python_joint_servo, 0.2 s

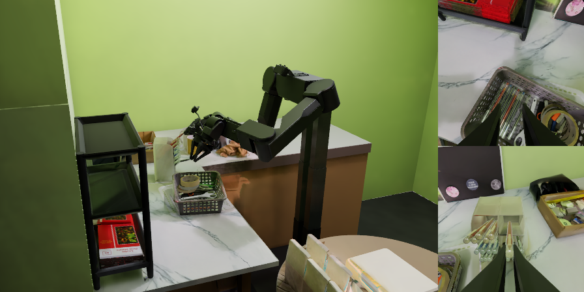R joints -14 2 9 -112 11 -22 61, 486 -230 233, 88 -25 -40, -28 -96 -1, 8. L joints 66 -20 -81 93 42 87 -75, 553 112 232, 63 16 -76, 26 -97 1, 26. Camera 1010 1610 856, -33 -88 -34, -94 35 0
right.servo_j([-0.240, 0.033, 0.164, -1.956, 0.187, -0.385, 1.070])
right.gripper.move(0.008)
left.servo_j([1.159, -0.344, -1.414, 1.622, 0.740, 1.510, -1.308])
left.gripper.move(0.026)

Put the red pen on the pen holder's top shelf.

right.servo_j([-0.255, 0.051, 0.167, -1.905, 0.164, -0.391, 1.032])
right.gripper.move(0.000)
